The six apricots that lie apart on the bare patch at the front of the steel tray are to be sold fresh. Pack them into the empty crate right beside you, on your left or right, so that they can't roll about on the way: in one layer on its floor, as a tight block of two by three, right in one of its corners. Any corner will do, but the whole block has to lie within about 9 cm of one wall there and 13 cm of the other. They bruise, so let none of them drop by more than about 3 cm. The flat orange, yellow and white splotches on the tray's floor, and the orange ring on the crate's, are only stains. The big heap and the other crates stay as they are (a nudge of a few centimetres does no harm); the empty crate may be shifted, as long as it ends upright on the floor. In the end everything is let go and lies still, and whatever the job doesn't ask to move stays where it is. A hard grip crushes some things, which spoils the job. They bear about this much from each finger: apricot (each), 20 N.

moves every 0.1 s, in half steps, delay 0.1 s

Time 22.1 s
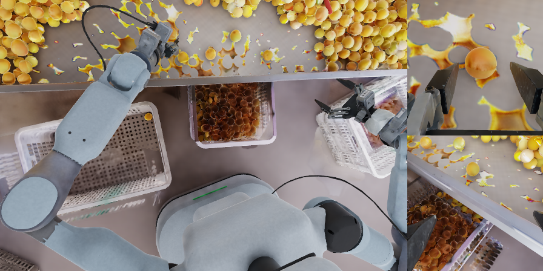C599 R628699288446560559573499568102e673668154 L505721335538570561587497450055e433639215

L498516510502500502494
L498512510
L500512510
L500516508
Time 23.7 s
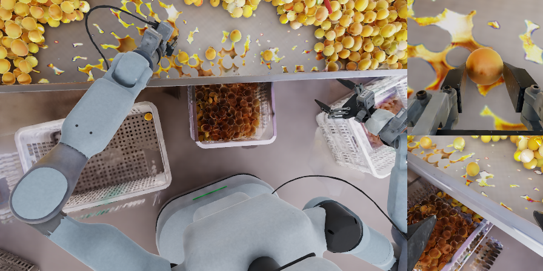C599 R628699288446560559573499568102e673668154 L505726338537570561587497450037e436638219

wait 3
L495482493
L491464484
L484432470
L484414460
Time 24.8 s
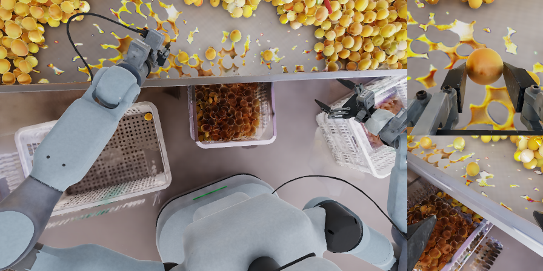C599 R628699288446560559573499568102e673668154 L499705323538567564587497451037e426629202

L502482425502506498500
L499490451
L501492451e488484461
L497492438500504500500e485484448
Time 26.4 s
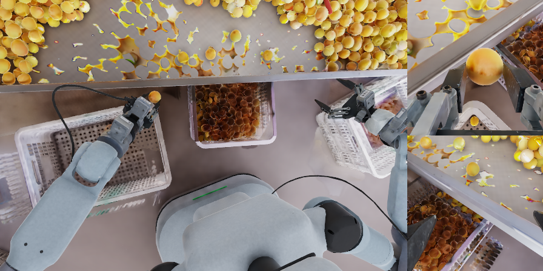C599 R628699288446560559573499568102e673668154 L491711280544566561583497444037e413632161

L482562453496500499500
L490540469
L491540474
L486550472
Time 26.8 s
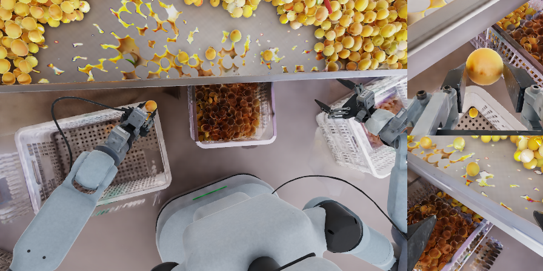C599 R628699288446560559573499568102e673668154 L488719274543567561583497444037e413636155

L480570461
L487544475
L484544480498498502500
L482552480
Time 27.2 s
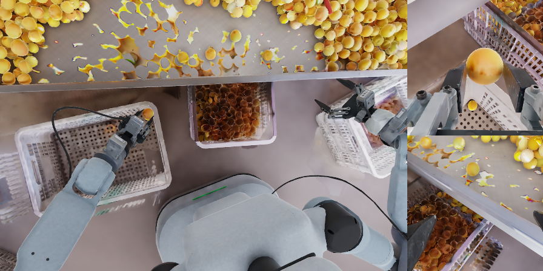C599 R628699288446560559573499568102e673668154 L485729269544567560583497444037e413639151

L476570470e500526484
L482548480e501522488
L485546482498496500500
L483552484
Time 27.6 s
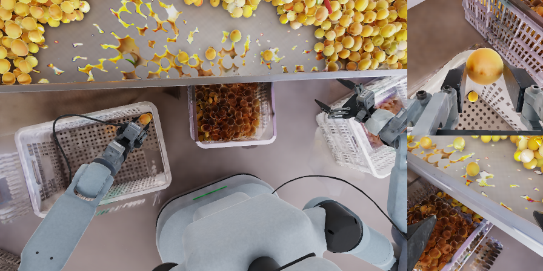C599 R628699288446560559573499568102e673668154 L481739264543567561583498444037e413643150

L477572473
L483548482
L487550485
L487558487498498500500
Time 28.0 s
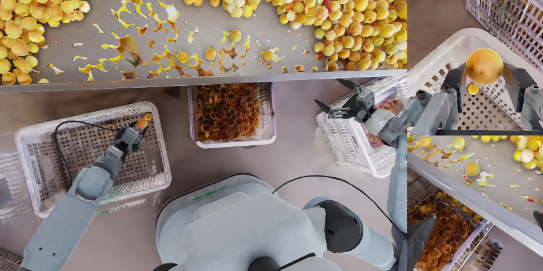C599 R628699288446560559573499568102e673668154 L478749261542567561583498445037e413644151

L481578475
L487550485e500518510
L488552487e499522514
L490560492500498502500
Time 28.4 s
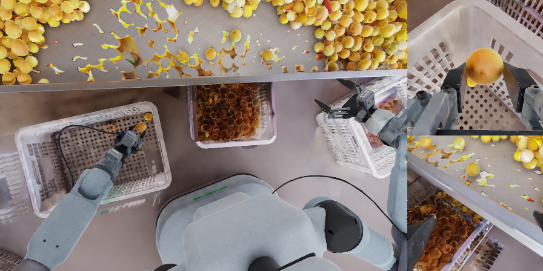C599 R628699288446560559573499568102e673668154 L476761258542568560584497445037e412647155

L487578487
L492550490
L492552490496500501500
L495562497
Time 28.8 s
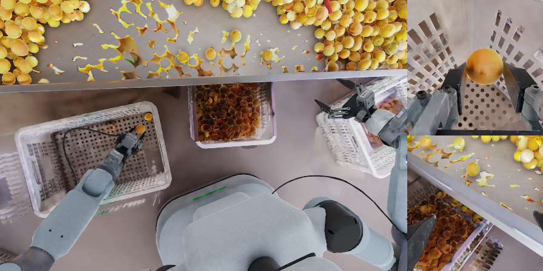C599 R628699288446560559573499568102e673668154 L475772256541569560584497446037e412651161

L495580493497498503500e506542538
L493554492e505532515
L499550496
L501560504498500500500
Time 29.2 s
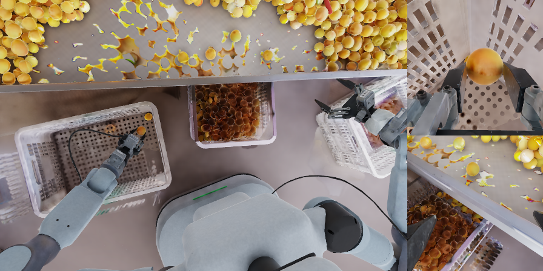C599 R628699288446560559573499568102e673668154 L474784255540570559584497446037e413657168

L502578498
L498550502
L497550503497498503500
L502560509
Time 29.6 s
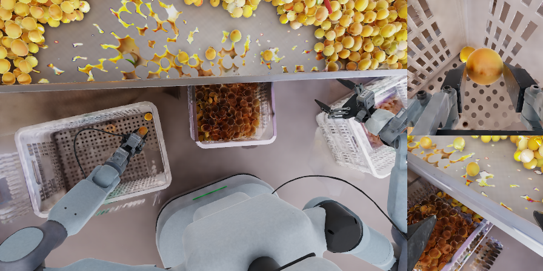C599 R628699288446560559573499568102e673668154 L475795255540571558584497446037e416664175

L511566506e519552525
L502552502498498502500e514542509
L499540504
L504532509
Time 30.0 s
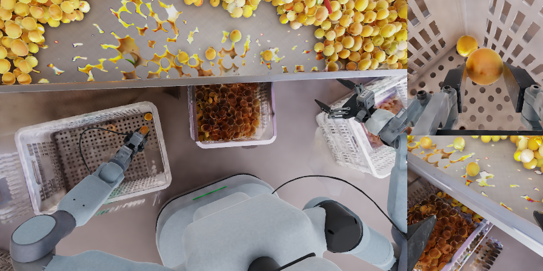C599 R628699288446560559573499568102e673668154 L476806256539572557585497447037e418671180

L505530507498500502500
L503524505
L503520505
L502518502
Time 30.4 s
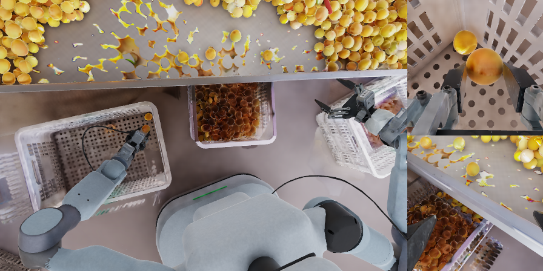C599 R628699288446560559573499568102e673668154 L477811257538573556584497447037e421675183

L501516504
L501514504
L503514505
L503510503
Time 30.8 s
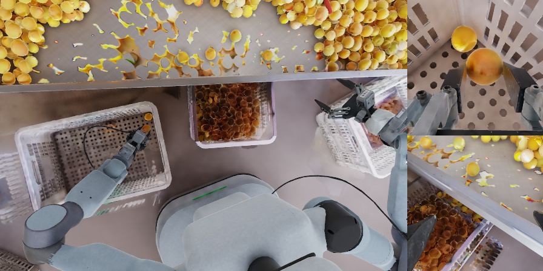C599 R628699288446560559573499568102e673668154 L478815257538573556585497447037e422678184

L502504502
hold
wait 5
L507514508
L509524514
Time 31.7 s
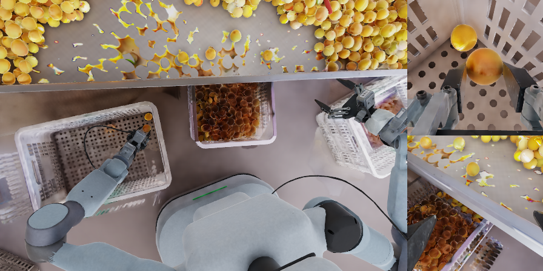C599 R628699288446560559573499568102e673668154 L478816258538573557585497447037e423679185

L511526515
L504522511
L501514504
L501508506
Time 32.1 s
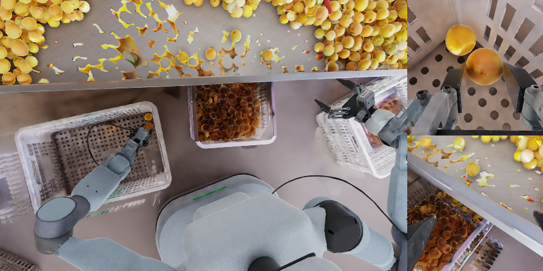C599 R628699288446560559573499568102e673668154 L480820260538573557585497447037e425683188

L502508509
L506508511
L506510510
L504508509
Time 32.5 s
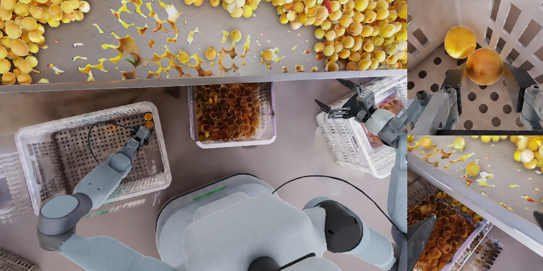C599 R628699288446560559573499568102e673668154 L481822262538573557585497447037e427684189

L503504507
L501502504
L500502502500500502514
L500502502500500502506
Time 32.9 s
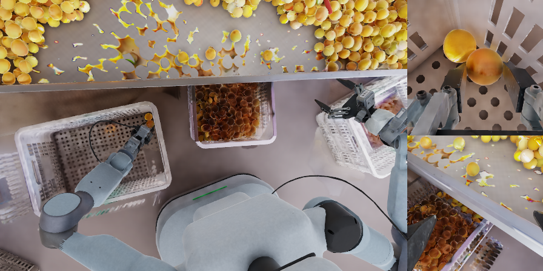C599 R628699288446560559573499568102e673668154 L482822263538573557585497447038e428685190

L498500500
hold
hold
hold
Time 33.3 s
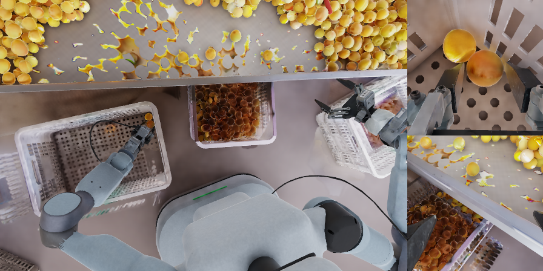C599 R628699288446560559573499568102e673668154 L482823263538573557585497447043e427684190

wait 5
L495484493
L490466488
L484436478
L486416472
L483398474503500497513
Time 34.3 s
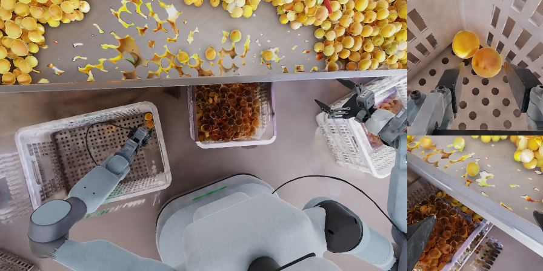C599 R628699288446560559573499568102e673668154 L478814260537574556585498447043e422678185

L487388477505500495513e458434411
L486384479505500495510e465436400
L489382483506500493500
L502378498506500493500
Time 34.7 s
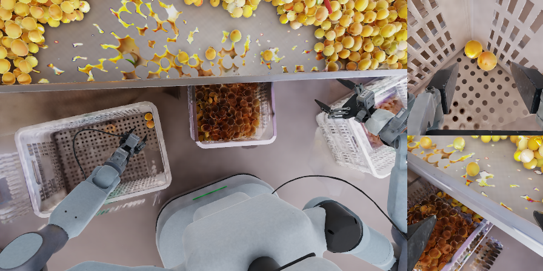C599 R628699288446560559573499568102e673668154 L473793254538572558585498447055e415664168

L509378506505498495500
L525376516505498495500
L530378521505498497500e503474431
L539380529505498497500e504482444
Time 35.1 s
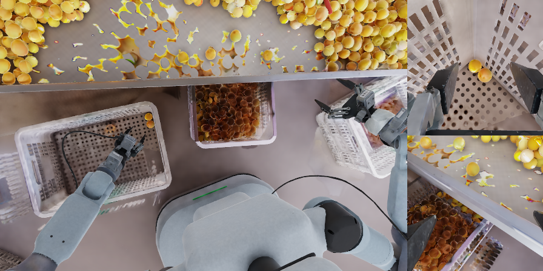C599 R628699288446560559573499568102e673668154 L473770255538570560586497449055e413654153

L545382530505498497500
L548386533505498497500
L547386537505496497500
L549390537505496497500
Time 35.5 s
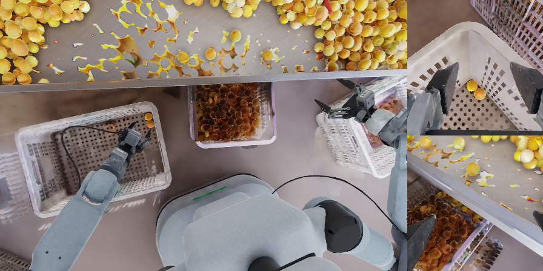C599 R628699288446560559573499568102e673668154 L480749260537569562587497452055e413651146

L553390538
L553392540504496499500
L552390544504494499500
L556396545504492499500
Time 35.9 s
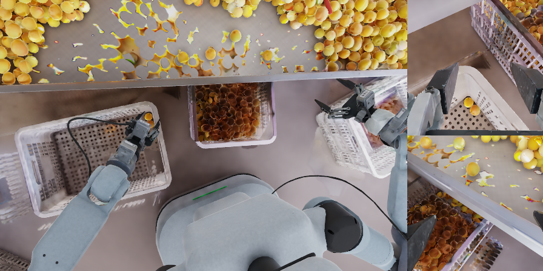C599 R628699288446560559573499568102e673668154 L489728268535568565590496456055e413649150

L555396549504490501500e497504569
L557404556504486501500e500502594
L558408564504482499500
L551438565504476499500
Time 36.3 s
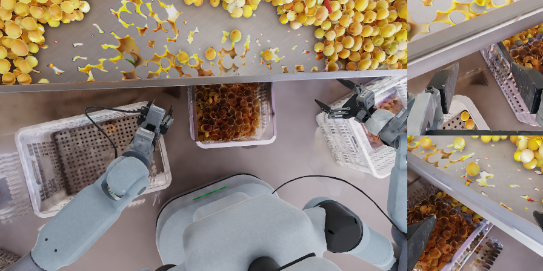C599 R628699288446560559573499568102e673668154 L499710278527567569594497466055e413648165

L540458568504470499500
L527484543500480500500
L522496548500478500500
L519512562500468500500
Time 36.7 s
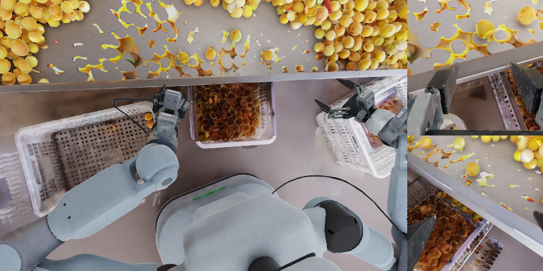C599 R628699288446560559573499568102e673668154 L506703289514566573599498483055e418647189

L522512542500480498500
L516522538498484498500
L514530550496480499500
L525534553494482499500
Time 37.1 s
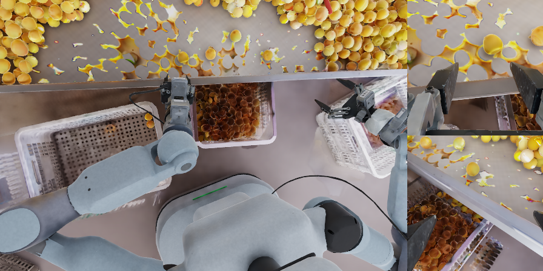C599 R628699288446560559573499568102e673668154 L509705298503566575600497499055e425649204

L512524539496486499500
L508524530496492499500
L507524526496496499500e521492525
L507524522e520488523
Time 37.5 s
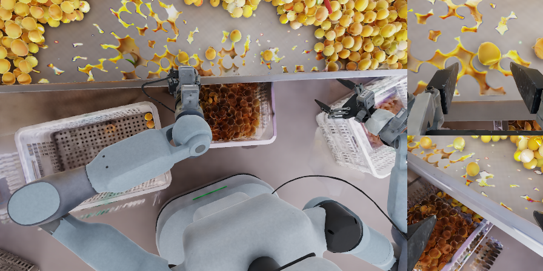C599 R628699288446560559573499568102e673668154 L513710306497568573600497506055e432651215

L504516519498496500500
L505512515
L505510515
L505514513
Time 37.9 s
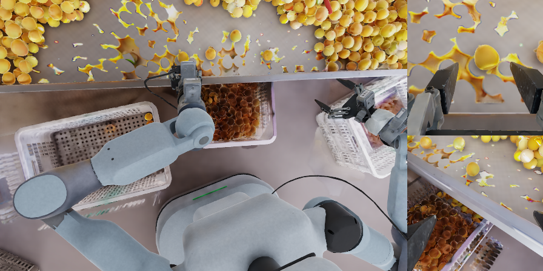C599 R628699288446560559573499568102e673668154 L514713309496569572600497508055e435650218

L506514511498498500500e513488515
L506512511e513484515
L504506511
L501504504
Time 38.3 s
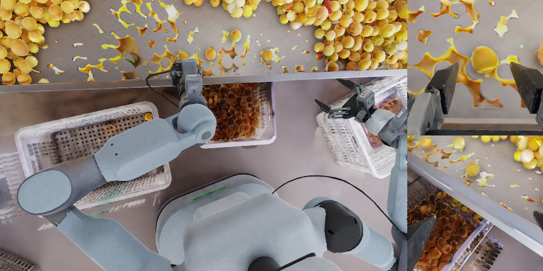C599 R628699288446560559573499568102e673668154 L514715311495569572600498509055e437648220

hold
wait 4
L502520511
L502534517
L499538516
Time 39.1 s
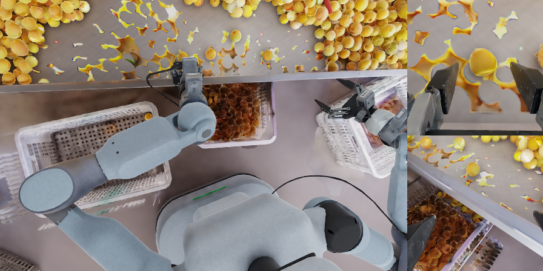C599 R628699288446560559573499568102e673668154 L515717313496569572600497509055e438649221

L497526512
L497520512498498500495
L499518512498498500495
L500516510500500500494
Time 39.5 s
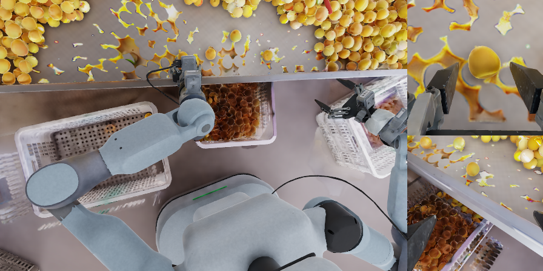C599 R628699288446560559573499568102e673668154 L515722316495570571600497509053e439651222

L498516508
L498516508
L498514510
L498512508
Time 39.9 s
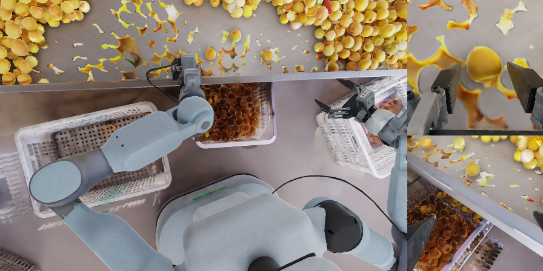C599 R628699288446560559573499568102e673668154 L515725317496570571600497509049e440653223

L499506504500500500495
L500502500500500500495
L500500500500500500492
L500500500500500500492
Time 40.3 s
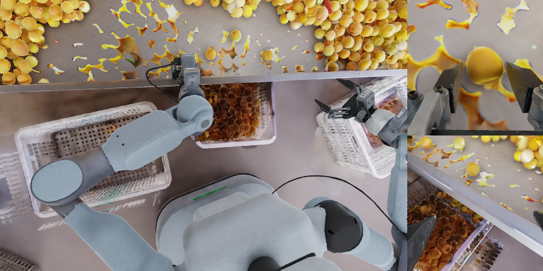C599 R628699288446560559573499568102e673668154 L515726318495570571600497509045e440653223

L500500500500500500492
L500500500500500500492
L500500500500500500492
L500500500500500500492
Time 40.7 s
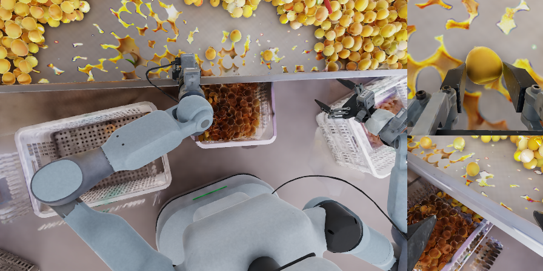C599 R628699288446560559573499568102e673668154 L515726318495570571600497509037e440653223

L500500500500500500495
L500500500500500500495
L500500500500500500506
hold
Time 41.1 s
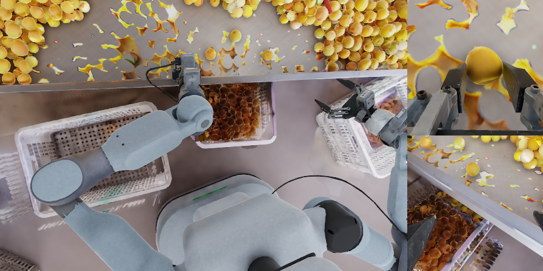C599 R628699288446560559573499568102e673668154 L515726318496570571600497509036e440653223

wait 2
L500482492
L502464482
L501432467
L502412455
L490406443506502501500
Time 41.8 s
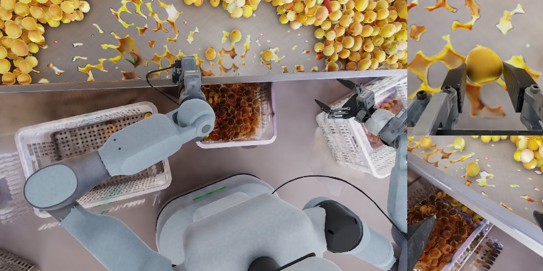C599 R628699288446560559573499568102e673668154 L514718313495571571599497510036e437650220

L481412430510506500500
L475440427508518500500
L479458430506528501500
L484478451502522500500
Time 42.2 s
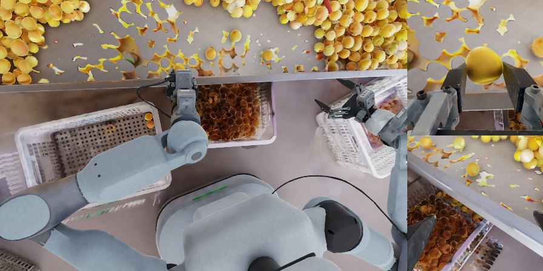C599 R628699288446560559573499568102e673668154 L510703300501567574600497502036e428643209

L488488454502524500500
L482490451502532500500
L468506440500534500500
L466520439500534500500
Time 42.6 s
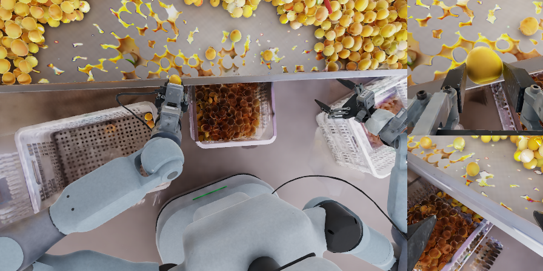C599 R628699288446560559573499568102e673668154 L506701291516566574598497481036e418643190

L478520460498520500500
L479532467496512499500
L477542464498516500500
L463560455496514501500
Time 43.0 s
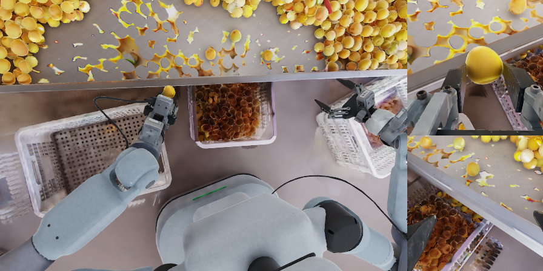C599 R628699288446560559573499568102e673668154 L502705283528565570594497465036e413645172

L480540471498508502500
L481540475498506500500
L478548471500508500500e499500457
L465566464496506499500e501502451
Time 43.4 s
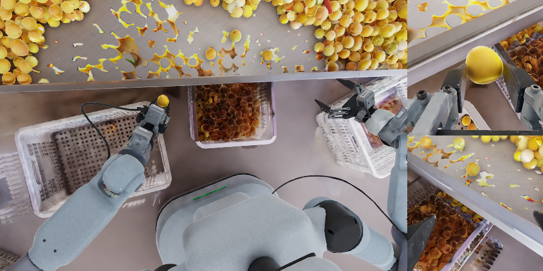C599 R628699288446560559573499568102e673668154 L497714277533566568591498458036e412647161

L478542477
L478542481498502500500
L476550478500506500500
L466570468
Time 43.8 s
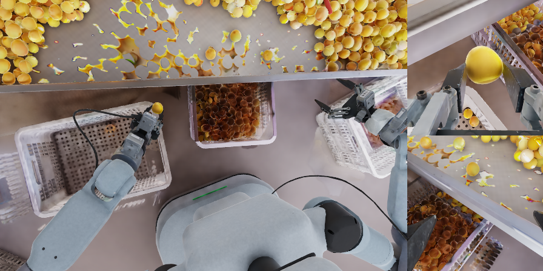C599 R628699288446560559573499568102e673668154 L492723272536566566589498454036e412647154

L478544481
L482546480498502500500
L478552481
L466572470496502501500
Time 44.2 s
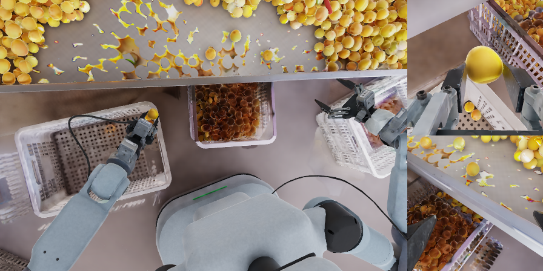C599 R628699288446560559573499568102e673668154 L488733268537566565588498452036e413648150

L478544481
L477544485
L477554483500502500500
L470574471
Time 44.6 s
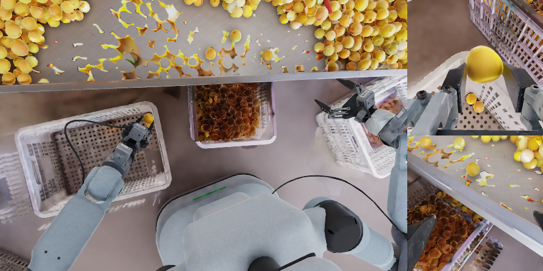C599 R628699288446560559573499568102e673668154 L484743264538567564587498451036e413649148

L477546483
L479546485498500500500
L478556487500504500500
L472576479
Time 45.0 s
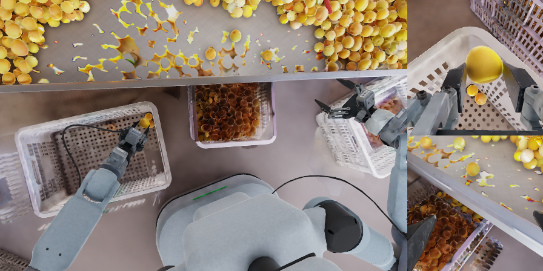C599 R628699288446560559573499568102e673668154 L480753261539567563586497450036e413651148

L480550487e501518504
L484550490e500522508
L482558496498502500500
L475574491
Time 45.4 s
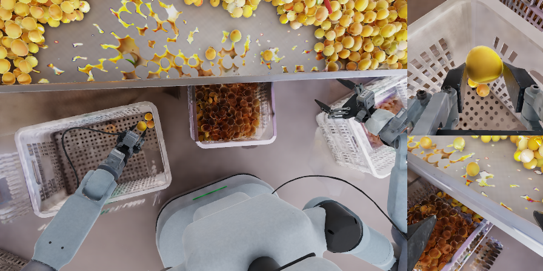C599 R628699288446560559573499568102e673668154 L476764258540568562586497449036e413654151

L481548494
L485552495
L487560501500502502500
L480578498
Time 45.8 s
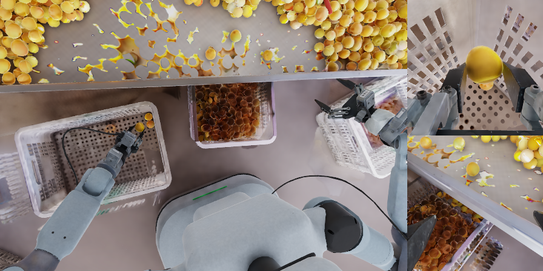C599 R628699288446560559573499568102e673668154 L474775258540568561585497448036e413658156

L482552498
L484552500e507532516
L486562509e509542523
L486576509
